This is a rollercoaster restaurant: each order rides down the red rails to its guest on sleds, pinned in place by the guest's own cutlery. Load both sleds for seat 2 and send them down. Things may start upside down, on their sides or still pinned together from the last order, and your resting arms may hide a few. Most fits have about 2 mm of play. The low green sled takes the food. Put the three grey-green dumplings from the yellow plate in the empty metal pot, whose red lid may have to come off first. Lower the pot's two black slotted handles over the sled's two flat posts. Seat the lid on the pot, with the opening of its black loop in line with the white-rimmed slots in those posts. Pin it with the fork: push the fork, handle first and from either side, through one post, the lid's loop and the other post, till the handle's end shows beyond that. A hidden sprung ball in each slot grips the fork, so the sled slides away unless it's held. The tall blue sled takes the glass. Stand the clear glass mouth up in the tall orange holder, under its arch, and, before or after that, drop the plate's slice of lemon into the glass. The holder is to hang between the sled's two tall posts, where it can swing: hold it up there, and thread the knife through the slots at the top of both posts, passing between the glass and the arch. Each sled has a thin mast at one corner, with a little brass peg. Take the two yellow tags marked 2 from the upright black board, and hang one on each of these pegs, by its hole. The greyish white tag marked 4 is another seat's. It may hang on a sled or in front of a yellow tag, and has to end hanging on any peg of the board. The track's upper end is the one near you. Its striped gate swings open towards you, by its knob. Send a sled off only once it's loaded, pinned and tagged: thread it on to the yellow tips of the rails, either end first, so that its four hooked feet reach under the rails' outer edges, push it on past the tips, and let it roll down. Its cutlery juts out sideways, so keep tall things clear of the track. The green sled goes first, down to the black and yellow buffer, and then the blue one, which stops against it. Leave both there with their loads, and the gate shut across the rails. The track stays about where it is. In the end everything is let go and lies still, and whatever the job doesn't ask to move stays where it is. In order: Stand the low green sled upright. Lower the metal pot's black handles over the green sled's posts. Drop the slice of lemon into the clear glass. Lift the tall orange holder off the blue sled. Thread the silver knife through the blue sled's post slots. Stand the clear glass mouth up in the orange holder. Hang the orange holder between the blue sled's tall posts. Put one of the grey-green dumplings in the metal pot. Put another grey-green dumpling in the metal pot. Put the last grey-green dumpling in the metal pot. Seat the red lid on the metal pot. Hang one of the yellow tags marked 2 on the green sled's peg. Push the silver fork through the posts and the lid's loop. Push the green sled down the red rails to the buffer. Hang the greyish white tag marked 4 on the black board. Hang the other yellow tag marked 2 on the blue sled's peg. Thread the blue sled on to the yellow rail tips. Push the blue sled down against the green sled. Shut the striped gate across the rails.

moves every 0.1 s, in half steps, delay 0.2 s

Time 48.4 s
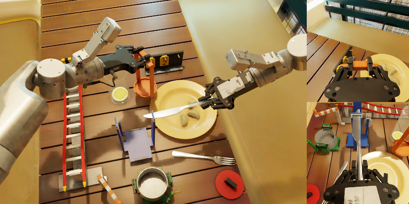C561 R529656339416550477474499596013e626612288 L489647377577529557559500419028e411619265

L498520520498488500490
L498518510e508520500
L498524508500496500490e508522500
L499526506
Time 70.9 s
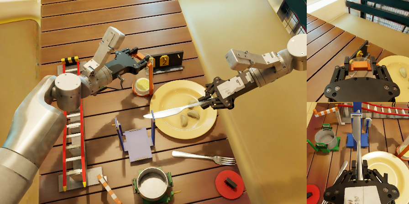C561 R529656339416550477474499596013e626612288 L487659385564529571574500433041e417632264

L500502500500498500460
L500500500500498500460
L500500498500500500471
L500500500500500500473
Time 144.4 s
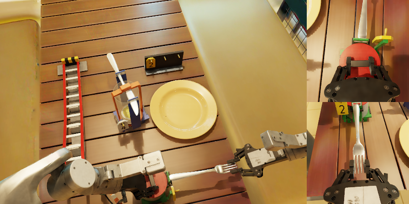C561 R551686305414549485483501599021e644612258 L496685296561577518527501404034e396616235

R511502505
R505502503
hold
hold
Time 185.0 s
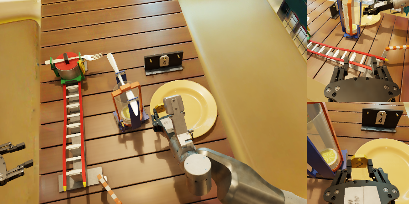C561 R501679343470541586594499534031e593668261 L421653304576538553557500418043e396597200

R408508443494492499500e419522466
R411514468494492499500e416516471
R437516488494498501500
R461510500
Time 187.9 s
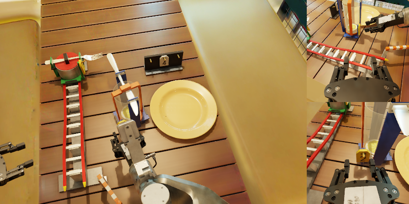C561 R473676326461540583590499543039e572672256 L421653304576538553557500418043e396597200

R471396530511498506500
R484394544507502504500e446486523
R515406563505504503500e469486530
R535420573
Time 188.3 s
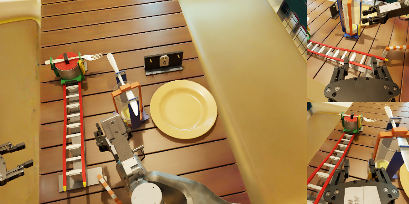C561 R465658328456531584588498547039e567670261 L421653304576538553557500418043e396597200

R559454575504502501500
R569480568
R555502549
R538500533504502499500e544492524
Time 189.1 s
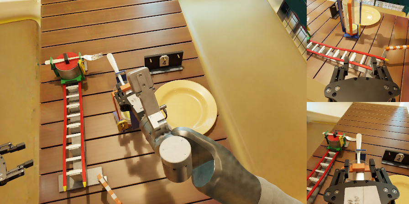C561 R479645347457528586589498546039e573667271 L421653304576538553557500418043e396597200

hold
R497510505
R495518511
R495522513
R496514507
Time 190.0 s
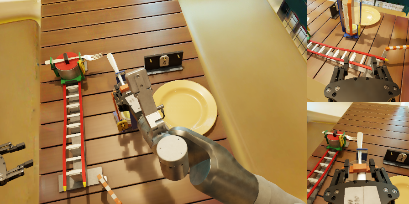C561 R478649348456527586589498546039e574666272 L421653304576538553557500418043e396597200

R496514507
R497512505
R500506502
hold
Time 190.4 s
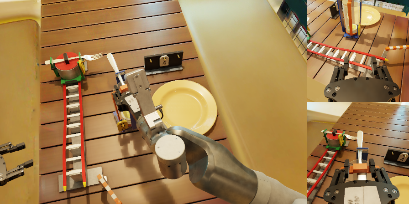C561 R477651350456527586589498546039e575665274 L421653304576538553557500418043e396597200

hold
hold
R502502500500500500461
R502502500500498500461
R500500500498498500473
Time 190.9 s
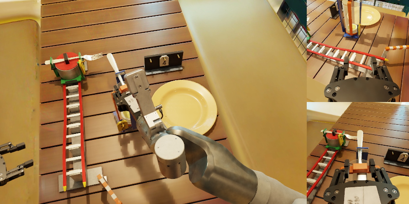C561 R477652350457527586589498546033e575665274 L421653304576538553557500418043e396597200

R500500500498500500473
R500500500500500500473
hold
hold
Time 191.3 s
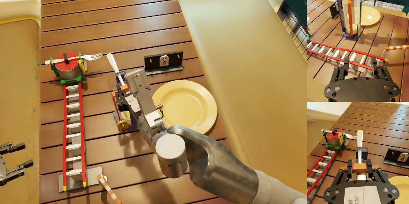C561 R477652350456528585589498546028e576665274 L421653304576538553557500418043e396597200

hold
hold
R499492504498502500490 L507512506498500500460
R499484506498504502490 L514522511497502497460
R498478508 L522530513495504495469
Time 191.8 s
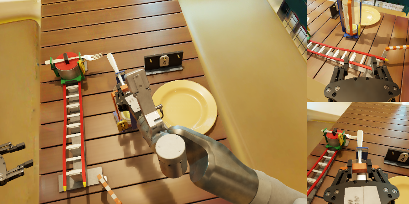C561 R477652350456528585589497546028e576665274 L421653305576538553557500418037e395598201

R498474508499504504490 L522532513495504495489
R498458502500500502490 L520532513495504495500
R493446492502494502490e492486525 L519532515495504495500
R489432475503482505490e512482529 L520530513495506495500
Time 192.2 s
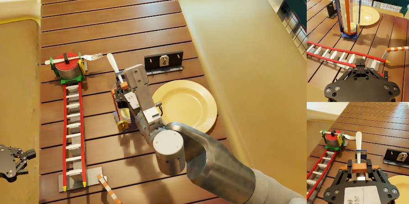C561 R477649351458530585589498545028e573665275 L425658307578537551556497417000e394600205

R488428461503474503490 L520530513495506495500
R494444470503482503490 L512522509
R495444468503480503490 L506512501
R491442457503472503490e530476531 L502504498
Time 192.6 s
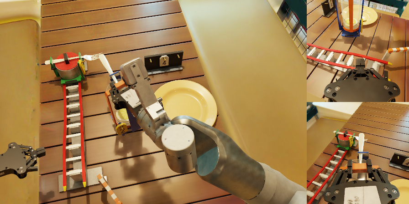C561 R474640345447531579583499556028e575662279 L428663310581536547553493415000e393604210

R496446471505480503490e528476533
R499448469506478501490
R490450451502470502490
R495452466503480505490
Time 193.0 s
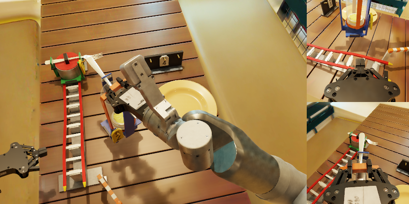C561 R473633337434531568572499570028e579659283 L428664310581535547553493415000e393604211

R498454465505478503490e534466532
R493456447503468503490e546454541
R497460467506478501490
R497464467504478501490
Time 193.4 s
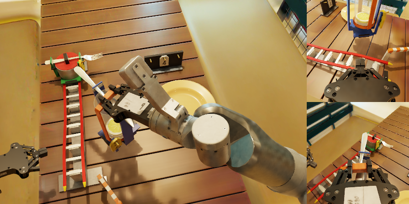C561 R471627327421531553556501583028e585654287 L428664310581536547553492415000e393605211

R491462447502468502490
R496466464503480503490e531458525
R497468469503480503490e531454527
R491468449504468501490
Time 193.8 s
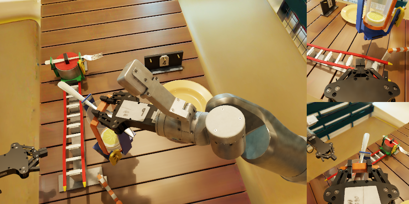C561 R469622318412531537539501592028e590648292 L429664310581536547553492415000e393605211

R492472461503478503490
R491476465503482503490
R484478443502472502490e508466520
R487480456502480502490e508466518
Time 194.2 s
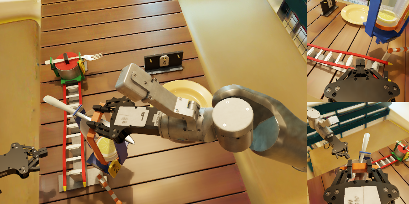C561 R468618309407530521522500598028e595641296 L429664310581536547553492415000e393605211

R486486462504482501490
R480488444502476502490
R483486455502482502490
R481488457502482502490
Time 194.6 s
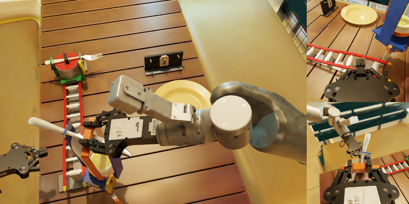C561 R465617299405530505505500600028e595636299 L429664310581536547553492415000e393605211

R476492443502478502490
R481492455502484502490
R478496458502486502490
R470500450501482504490
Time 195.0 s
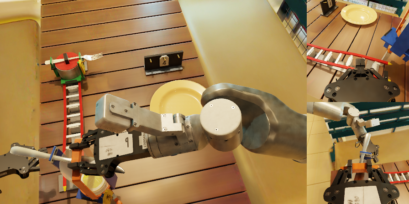C561 R461617289405531492491500600028e592635300 L429664310581536547553492415000e393605211

R462508440499482504490
R460514450500486502490
R474506470500492502490
R479504475500494502490
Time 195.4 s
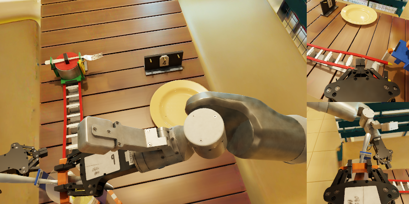C561 R456619279406530481480500598028e587635302 L429664310581536547553492415000e393605211

R475508476
R473510474502494502490
R483512484
R489512495
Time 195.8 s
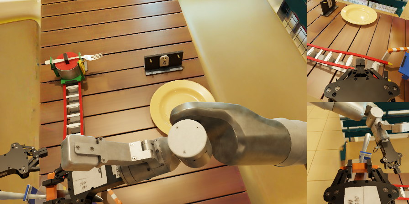C561 R451623274407530478476500597028e582636302 L429664310581536547553492415000e393605211

R492512498
R494510499
R497502497
R497498503
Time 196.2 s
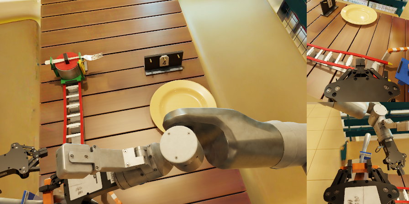C561 R449627273408530477475499597028e581637301 L429664310581536547553492415000e393605211

R496498507
R495502511
R497502512
R498498508
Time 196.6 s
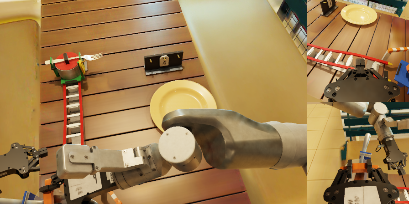C561 R448628274408530476475499597028e581637301 L429664310581536547553492415000e393605211

R498492502
R498490500
R498490500
R498490500
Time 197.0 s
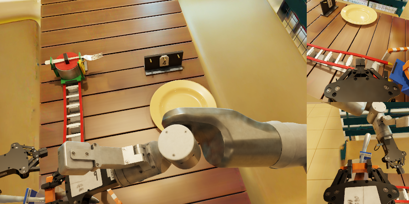C561 R448629275408531477475499597028e582637301 L429664310581536547553492415000e393605211

R498490500
R498492500
R498492500
R500494500
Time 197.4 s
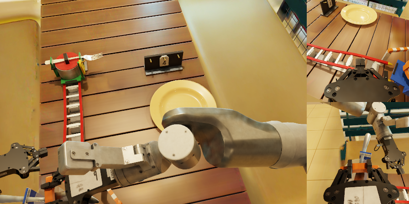C561 R448629275408530476475499597028e582637301 L429664310581536547553492415000e393605211

hold
hold
hold
hold
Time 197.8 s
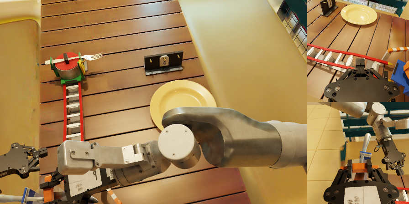C561 R448628275407530476475499597028e582637301 L429664310581536547553492415000e393605211

R500500500500496500490
R502500502500492500490
R500502508500488500490
R500504508500484498490
R502504511500484498490
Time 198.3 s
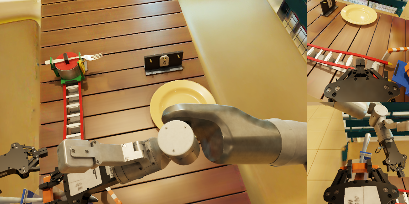C561 R448627275408529472471499596028e582635302 L429664310581536547553492415000e393605211

R502502511500482498490
R500502508500484498490
R498502510500488500490
R500502502500490500490
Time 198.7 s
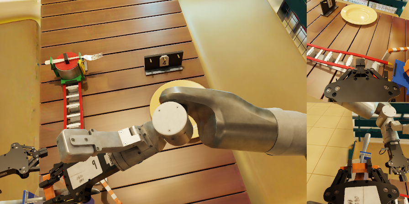C561 R449627276413529461459499591028e581631304 L429664310581536547553492415000e393605211

R500504502500494498490
hold
hold
R500504498
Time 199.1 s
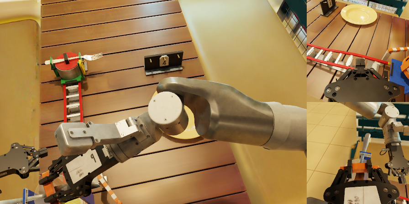C561 R449627277415529457454499589028e580629305 L429664310581536547553492415000e393605211

R501504496
hold
hold
hold
